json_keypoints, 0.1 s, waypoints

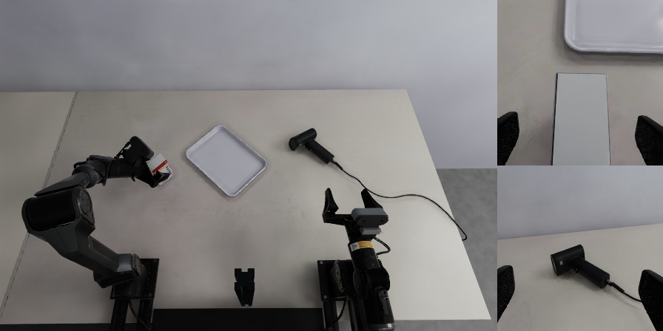R 193 -295 210, 99 8 -13, 6 -98 -17, 100. L 338 277 93, 44 -44 -78, -70 -71 0, 92. Camera -116 -29 956, 47 0 -88, 0 -100 0
{"right": {"points": [74.2, -304.5, 225.5, 189.3, -235.9, 220.4, 196.3, -353.8, 199.9]}, "left": {"points": [285.0, 330.1, 186.2, 298.8, 237.1, 93.0, 377.9, 316.7, 92.7]}}

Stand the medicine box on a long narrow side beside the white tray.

{"right": {"points": [74.2, -304.6, 225.5, 189.3, -236.0, 220.4, 196.3, -353.8, 200.0]}, "left": {"points": [286.8, 328.2, 187.2, 305.7, 240.6, 93.6, 375.1, 309.6, 94.2]}}
